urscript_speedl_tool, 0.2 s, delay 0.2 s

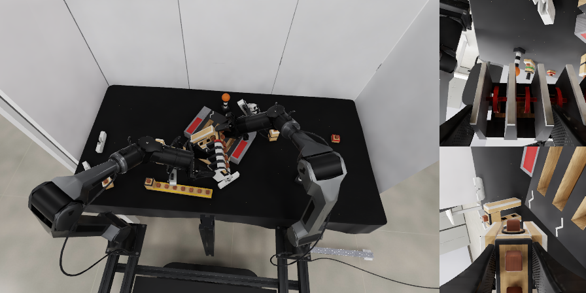R 18 760 502, -85 52 9, 51 85 -12, 31. L -19 730 347, 88 48 1, -12 21 97, 63. Camera 922, 2 87 50, 100 -2 0

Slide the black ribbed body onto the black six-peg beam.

speedl(in_tool([0.000, 0.000, 0.000, 0.00, 0.00, 0.00]), a=5) # right
rq_move(255) # right
speedl(in_tool([-0.001, 0.003, 0.000, 0.00, 0.00, 0.00]), a=5) # left
rq_move(198) # left
